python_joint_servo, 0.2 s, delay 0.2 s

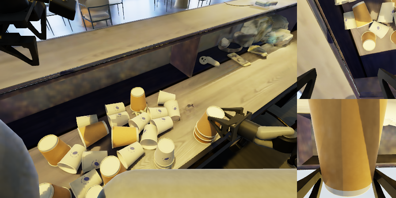R joints -65 73 -116 -105 -123 47 -7, 394 -188 152, 78 56 -28, -58 81 1, 65. L joints -78 101 -46 -137 9 40 -86, 384 315 416, 19 10 -98, -96 -19 -21, 89. Torso joints 640. Base. Camera 62 60 574, 70 0 -71, 0 -100 0
right.servo_j([-1.139, 1.270, -2.024, -1.831, -2.154, 0.812, -0.115])
right.gripper.move(0.065)
left.servo_j([-1.360, 1.760, -0.809, -2.391, 0.157, 0.702, -1.500])
left.gripper.move(0.089)
torso.move(0.640)
base.move(0.000, 0.000, 0.000)

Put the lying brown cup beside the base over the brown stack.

right.servo_j([-1.139, 1.268, -2.020, -1.829, -2.154, 0.814, -0.115])
right.gripper.move(0.064)
